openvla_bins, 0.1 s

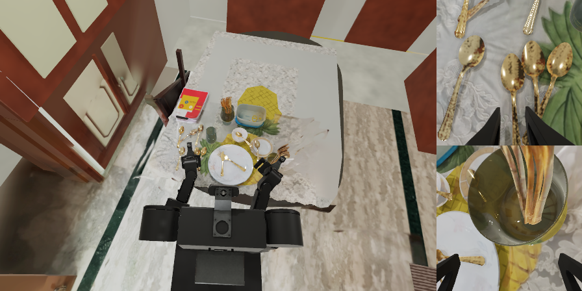R 258 123 1230, 4 -13 99, 75 66 5, 99. L -151 79 1319, -8 -10 99, 99 -10 7, 25. Camera 1248, 1 -49 -87

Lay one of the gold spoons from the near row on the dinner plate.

128 128 128 128 128 128 253 128 128 128 130 127 128 65
